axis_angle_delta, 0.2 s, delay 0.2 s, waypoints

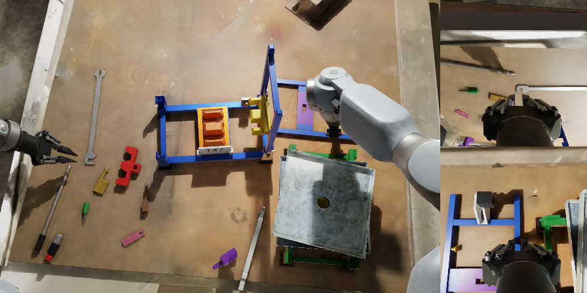R 604 -237 18, 0 -26 -97, -100 2 -1, 14. L 461 487 51, 4 -54 -84, 100 7 0, 16. Camera 156 56 1149, 32 3 -95, 8 -100 0

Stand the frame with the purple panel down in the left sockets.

right position: 0.0 0.0 0.6; rotation: -0.17 0.05 0.98 0.3; gripper: 0.0
left position: -0.1 -0.4 0.5; rotation: -0.34 0.62 0.71 0.5; gripper: 3.9
